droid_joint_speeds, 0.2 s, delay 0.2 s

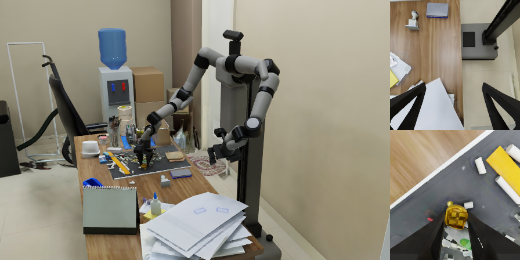R joints -24 5 -42 -74 -13 62 -38, 537 1 25, 14 22 -96, 83 -55 -1, 35. L joints -30 97 -58 -76 29 -52 -66, 292 461 207, 1 -57 -82, -100 1 -1, 89. Torso joints 689. Base. Camera 843 1713 847, -31 -89 -34, -95 33 0

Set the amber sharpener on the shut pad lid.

[-0.14, 0.21, -0.16, -0.57, 0.14, 0.38, -0.04, 1.00, 0.00, 0.00, 0.00, 0.00, 0.00, 0.00, 0.00, 0.00, 0.000, 0.000, 0.000, 0.00]
